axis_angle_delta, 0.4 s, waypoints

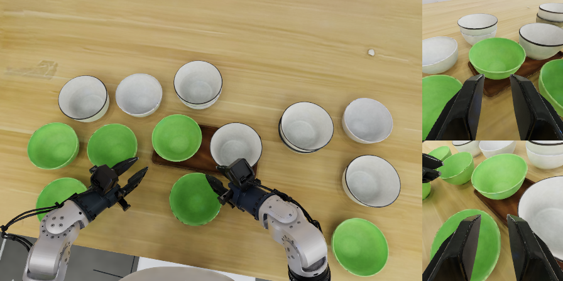R 253 -9 103, 46 72 -51, 73 -64 -24, 26. L 246 147 104, 79 -52 -33, -55 -84 0, 25. Camera 123 -20 693, 32 5 -95, 15 -99 0

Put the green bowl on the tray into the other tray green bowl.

right position: -0.3 0.4 -0.6; rotation: -0.04 0.88 0.47 2.3; gripper: 2.4
left position: -0.6 0.4 -0.2; rotation: 0.47 0.73 -0.49 2.2; gripper: 2.4
